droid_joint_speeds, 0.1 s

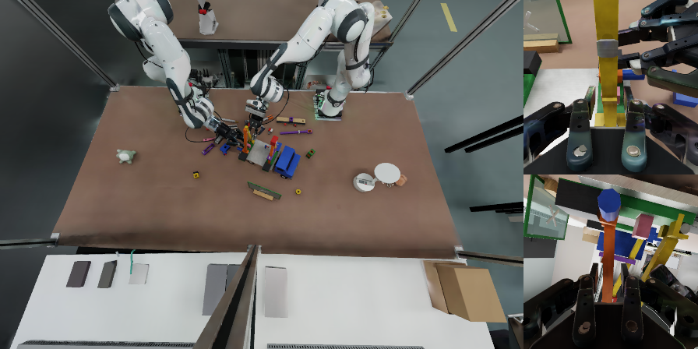R joints 33 11 7 -151 156 121 -8, 380 -91 155, 45 86 -25, -89 40 -24, 30. L joints -75 22 7 -123 104 145 -139, 328 -56 139, 77 -34 -54, -41 -91 -2, 32. Camera 877 25 1053, -31 0 -95, -2 100 0

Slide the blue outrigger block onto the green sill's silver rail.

[0.01, 0.00, 0.00, 0.00, 0.01, 0.00, 0.00, 0.64, 0.01, 0.00, -0.01, 0.00, 0.00, 0.00, 0.00, 0.62]
